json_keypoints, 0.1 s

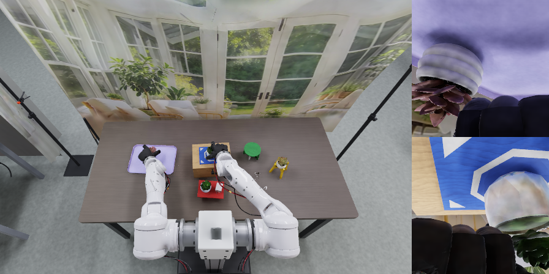R 535 -12 155, 22 62 -75, -93 36 2, 76, tips -19 -95 203, -10 -194 200, -2 -123 118, 10 -123 107, 24 -120 99. L 619 401 28, 63 -25 -73, 35 94 -2, 80, tips -55 91 199, -46 191 200, -28 122 116, -12 121 111, 6 120 103. Camera -180 16 1365, 57 1 -82, -1 -100 -2
{"right": {"points": [507.9, -86.8, 244.6, 579.1, -29.3, 153.5, 489.9, 5.3, 155.8], "thumb": [-19.3, -94.9, 202.7], "index": [-9.6, -193.8, 200.0], "middle": [-2.5, -122.7, 118.3], "ring": [10.0, -123.2, 107.3], "little": [23.6, -120.4, 99.1]}, "left": {"points": [542.7, 430.7, 115.8, 635.9, 447.6, 26.7, 601.3, 353.7, 29.0], "thumb": [-54.9, 90.9, 199.4], "index": [-45.8, 191.2, 200.4], "middle": [-27.5, 122.3, 116.4], "ring": [-11.9, 120.5, 111.2], "little": [6.1, 119.5, 103.5]}}

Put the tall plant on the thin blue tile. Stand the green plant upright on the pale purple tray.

{"right": {"points": [508.3, -91.4, 285.2, 581.5, -33.9, 195.1, 490.3, 1.2, 196.3], "thumb": [-19.1, -95.0, 202.7], "index": [-9.5, -193.7, 200.0]}, "left": {"points": [541.3, 429.2, 157.0, 635.5, 447.4, 68.8, 599.9, 352.0, 69.8], "thumb": [-54.8, 91.1, 199.4], "index": [-45.6, 191.1, 200.4]}}
